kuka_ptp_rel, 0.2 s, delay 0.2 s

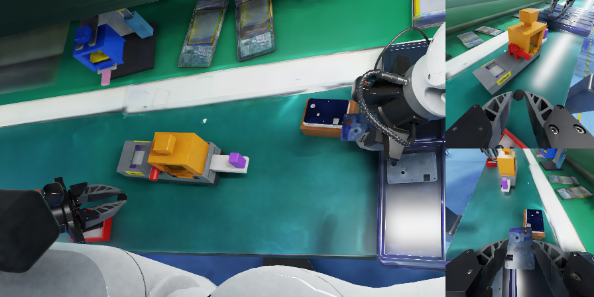R joints -17 -17 -11 -107 41 5 43, 346 -150 77, 6 68 -73, 100 -4 4, 44. L joints 19 26 32 -117 -42 -14 -28, 218 314 56, 48 -57 -67, -77 -64 -1, 20. Camera 19 -339 817, 32 48 -82, 17 -88 -45

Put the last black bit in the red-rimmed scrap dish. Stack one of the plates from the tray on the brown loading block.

R: PTP_REL {A1 -1.98, A2 -3.62, A3 2.35, A4 2.05, A5 0.90, A6 1.88, A7 -0.89}
R: GRIP(0.0)
L: GRIP(0.0)
